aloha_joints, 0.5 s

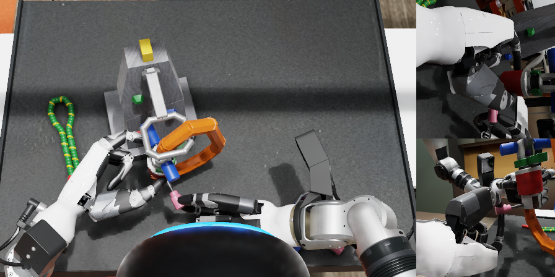R joints -26 -30 22 17 90 64 1, 257 30 103, 23 94 25, 7 24 -97, 12, tips 5 87 180, -5 117 177, -14 82 116, -32 84 115, -51 89 116. L joints -8 28 -15 27 -21 -42 -21, 294 57 147, 15 -98 11, -97 -17 -18, 36, tips -3 -72 184, -12 -126 180, -21 -81 116, -38 -83 114, -56 -87 113. Camera 2 17 861, 42 -3 -91, -1 -100 3
[-0.131, 0.494, -0.264, 0.474, -0.360, -0.742, -0.374, 0.38, -0.003, -0.072, 0.184, -0.012, -0.126, 0.180, -0.021, -0.081, 0.116, -0.038, -0.083, 0.114, -0.056, -0.087, 0.113, -0.455, -0.525, 0.389, 0.303, 1.577, 1.113, 0.014, 0.13, 0.005, 0.087, 0.180, -0.005, 0.117, 0.177, -0.014, 0.082, 0.116, -0.032, 0.084, 0.115, -0.051, 0.089, 0.116]

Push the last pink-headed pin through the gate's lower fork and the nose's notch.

[-0.131, 0.494, -0.264, 0.474, -0.360, -0.742, -0.372, 0.00, -0.003, -0.071, 0.184, -0.012, -0.125, 0.180, -0.021, -0.081, 0.116, -0.038, -0.083, 0.114, -0.056, -0.087, 0.113, -0.480, -0.515, 0.398, 0.327, 1.566, 1.115, 0.017, 0.00, 0.005, 0.087, 0.180, -0.005, 0.117, 0.177, -0.014, 0.082, 0.116, -0.032, 0.084, 0.115, -0.051, 0.089, 0.116]
